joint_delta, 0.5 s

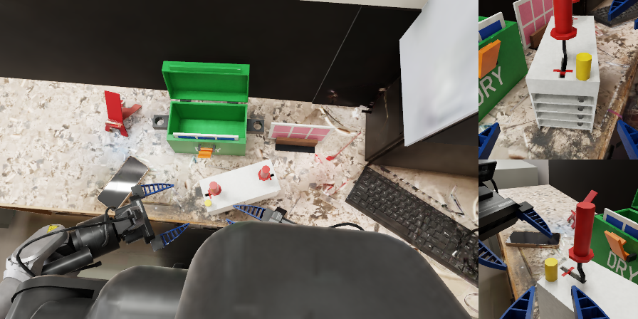R joints 6 -49 53 -118 43 -11 -35, 189 33 157, 37 90 -23, 93 -38 -1, 30. L joints 27 56 -20 -100 -29 -43 47, 203 184 112, 47 -83 -32, -87 -49 -2, 102. Camera 125 17 914, 26 2 -97, 8 -100 0

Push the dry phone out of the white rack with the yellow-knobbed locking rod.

R472522522523504511504501 L471525490520479488476501
